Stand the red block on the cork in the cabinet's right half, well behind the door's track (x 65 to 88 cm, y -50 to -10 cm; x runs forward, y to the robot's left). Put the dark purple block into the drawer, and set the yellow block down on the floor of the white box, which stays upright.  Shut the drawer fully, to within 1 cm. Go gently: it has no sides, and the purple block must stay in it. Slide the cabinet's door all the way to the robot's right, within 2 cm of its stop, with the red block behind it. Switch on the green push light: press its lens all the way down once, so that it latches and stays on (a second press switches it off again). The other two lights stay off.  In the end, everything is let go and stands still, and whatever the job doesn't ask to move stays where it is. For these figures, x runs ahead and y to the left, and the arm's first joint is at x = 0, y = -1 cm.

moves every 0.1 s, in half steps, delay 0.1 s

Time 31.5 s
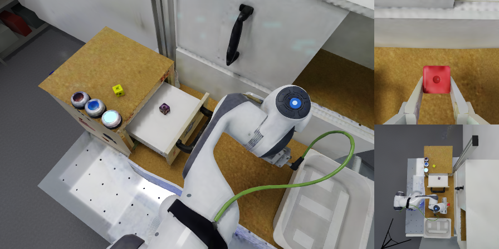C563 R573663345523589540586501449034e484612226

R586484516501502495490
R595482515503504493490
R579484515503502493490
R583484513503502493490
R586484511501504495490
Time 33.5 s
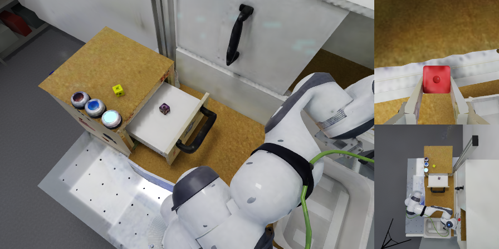C563 R632661349532588535575499434035e515607256

R554506578500492504490
R549506578500494504490
R543506575500494504490
R530502561502494503490
R520504553502494503490
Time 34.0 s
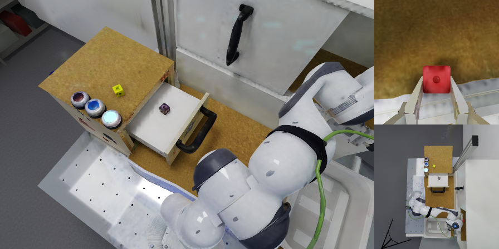C563 R642664359531589533575498434035e526611266

R512504547502494503490
R506506541500494504490
R502504538501494506490
R498502536503494505490
R497502534503494505490
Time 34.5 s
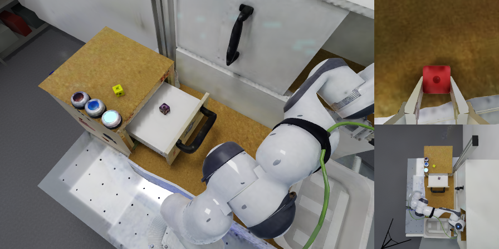C563 R646667363530590531576498435035e531614272

R496504533502494503490
R494502529502494503490
R493502527502496503490
R490502527502496503490
R489502525502496503490
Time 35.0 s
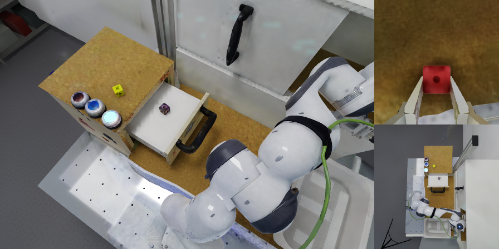C563 R648669364529591531576498435035e533616274

R488502523502496503490
R487502522504496502490
R487502522504496502490
R486502523504496502490
R486502520504496502490
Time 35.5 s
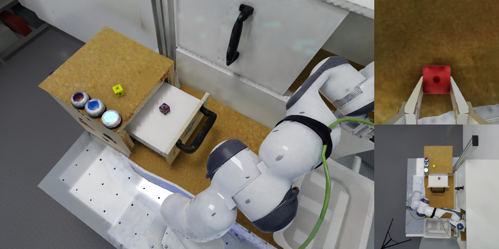C563 R648669365529591531576498435035e534616274

R488502519502496503490
R491502512
R494502506
hold
hold
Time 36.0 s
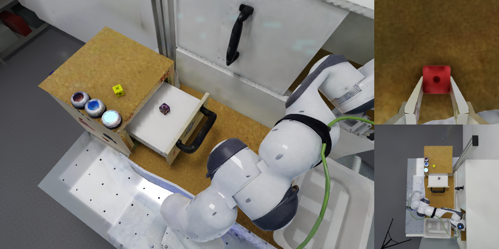C563 R647669368527591533577500436035e534617275

hold
R499502498500500500532
R499502498500500500532
R499500498500500500527
R501496497502500499507
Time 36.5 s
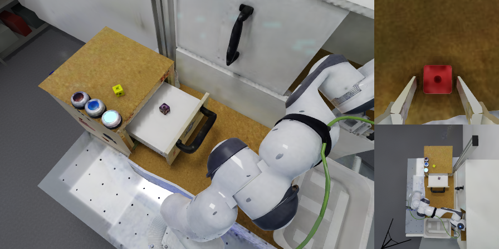C563 R647670368526591532577500436062e534617275

R501490497
R501490497
R502490496
R474462469509500492500
R448436440517500485500
R422434428515500486500
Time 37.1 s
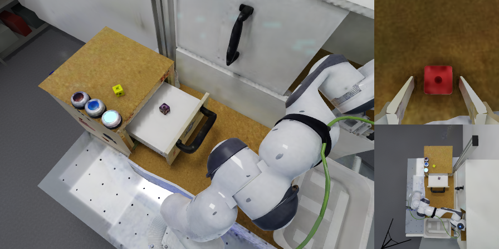C563 R646668368527590534577500437065e533616273

R399444421511498491500
R389460427508496493500
R408480448506496494500
R409490461504496495514
R407494469504496495514
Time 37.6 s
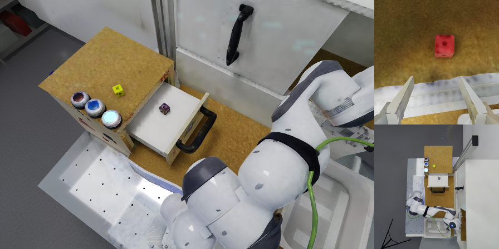C563 R633656357531586540578501438068e518608260

R402492473503496493507
R418492477503496493500
R416488480503498493500
R414486484503498493500
R405484489503498493500
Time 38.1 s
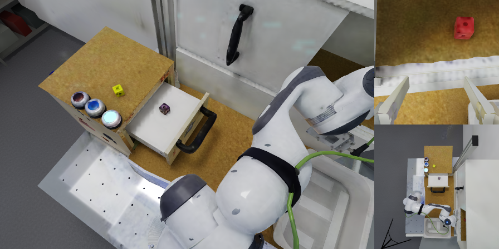C563 R618654354529585543581502441079e508606250

R422488491503500493500
R419488497503502493500
R417488501502502492500
R411486507502502492500
R427488507502502492500
